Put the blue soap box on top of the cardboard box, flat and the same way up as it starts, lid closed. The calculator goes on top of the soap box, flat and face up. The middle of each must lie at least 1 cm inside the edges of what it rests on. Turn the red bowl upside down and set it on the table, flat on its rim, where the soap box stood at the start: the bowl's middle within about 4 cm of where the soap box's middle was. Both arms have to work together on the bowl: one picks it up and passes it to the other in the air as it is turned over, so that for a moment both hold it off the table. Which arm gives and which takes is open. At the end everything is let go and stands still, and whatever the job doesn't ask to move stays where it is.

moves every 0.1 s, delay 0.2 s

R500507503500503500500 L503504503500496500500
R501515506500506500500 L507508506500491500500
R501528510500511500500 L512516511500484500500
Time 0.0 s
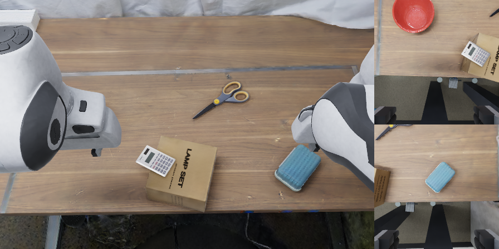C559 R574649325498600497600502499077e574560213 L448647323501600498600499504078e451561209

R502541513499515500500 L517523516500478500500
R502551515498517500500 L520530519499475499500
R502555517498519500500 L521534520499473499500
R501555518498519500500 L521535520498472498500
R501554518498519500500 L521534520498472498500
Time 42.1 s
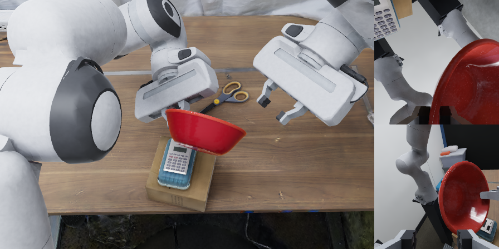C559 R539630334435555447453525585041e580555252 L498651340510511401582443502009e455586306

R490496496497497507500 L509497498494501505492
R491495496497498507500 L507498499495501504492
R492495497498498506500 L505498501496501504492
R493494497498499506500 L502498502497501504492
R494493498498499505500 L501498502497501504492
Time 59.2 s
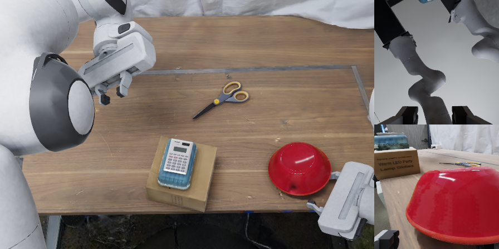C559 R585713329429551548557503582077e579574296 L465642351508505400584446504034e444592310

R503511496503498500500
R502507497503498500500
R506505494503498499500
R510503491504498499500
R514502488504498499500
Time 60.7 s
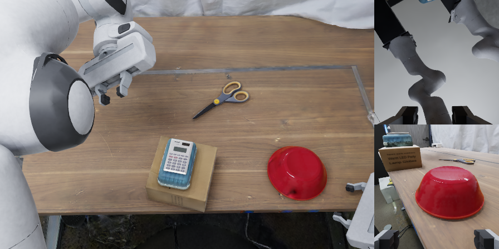C559 R599709321429552547556502583077e585574294 L465642351508505400584446504034e444592310

R482456495504500502500
R481476492503499502500
R485492488501498501500
R488499488499497501500
R490500490499496500500
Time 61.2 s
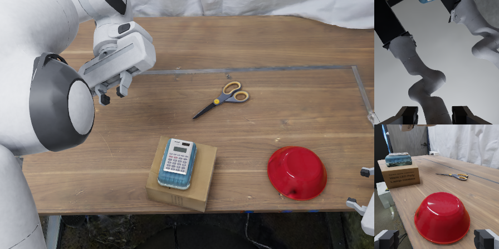C559 R599691323430550551558499581077e587560268 L465642351508505400584446504034e444592310

R493499493
R496498497
R498497499
R499496500
R500496500
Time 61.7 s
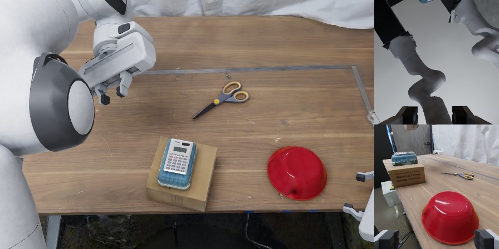C559 R597692320428551547555501583077e587559267 L465642351508505400584446504034e444592310

R500497500
hold
hold
hold
hold
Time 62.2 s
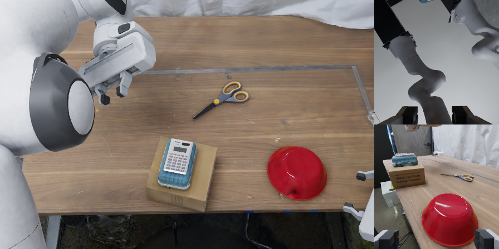C559 R597691320428550548555500583077e587559265 L465642351508505400584446504034e444592310

hold
hold
hold
hold
hold
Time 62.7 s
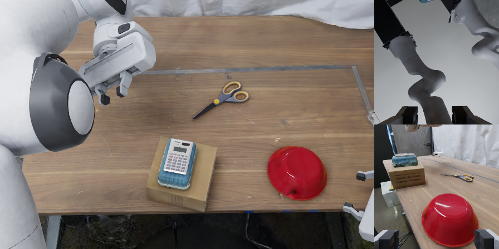C559 R597691320428550548555500583077e587559265 L465642351508505400584446504034e444592310

hold
hold
hold
hold
hold
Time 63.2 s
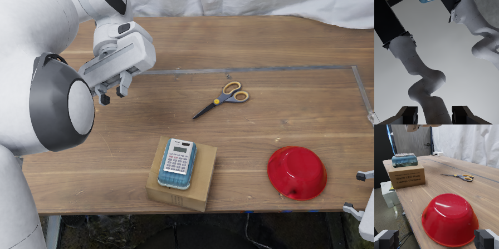C559 R597691320428550548556500583077e587559265 L465642351508505400584446504034e444592310

hold
hold
hold
hold
hold
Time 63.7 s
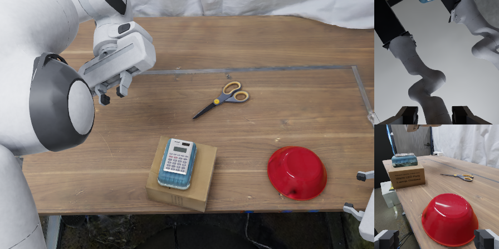C559 R597691320428550548556500583077e587559265 L465642351508505400584446504034e444592310

done
